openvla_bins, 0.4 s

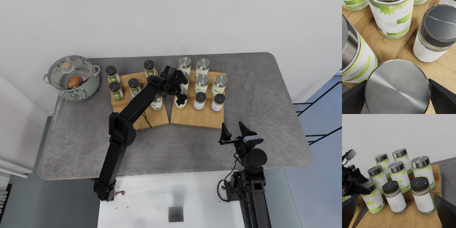R 266 46 838, -24 -85 47, 92 -4 40, 88. L 58 -106 1016, 52 11 85, 46 80 -39, 68. Camera 976, 0 -46 -89

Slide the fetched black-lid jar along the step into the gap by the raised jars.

128 128 128 128 128 128 255 128 128 128 127 129 128 249
